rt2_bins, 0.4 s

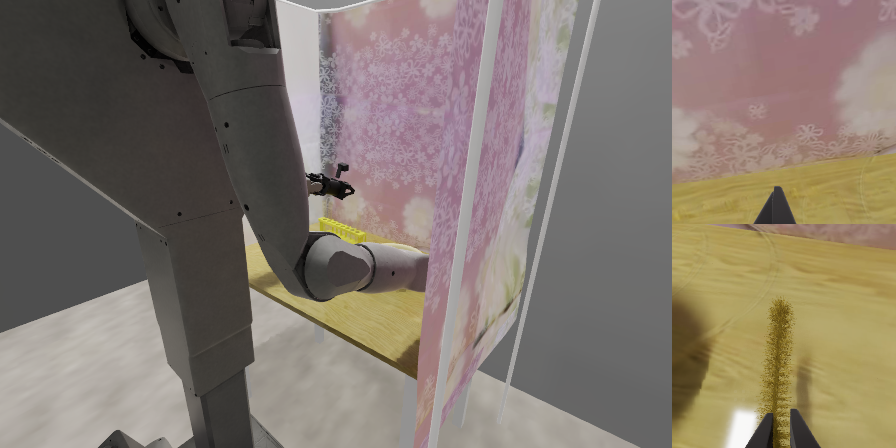R 651 -312 86, 85 19 -49, 21 -98 -2, 8. L 750 156 270, 94 -16 -29, -19 -98 -9, 0. Base. Camera -281 -678 610, 70 63 -34, 67 -74 0

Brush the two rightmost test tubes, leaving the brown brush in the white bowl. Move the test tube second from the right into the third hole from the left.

0 129 128 129 128 127 128 255 127 128 126 128 129 128 255 128 128 128
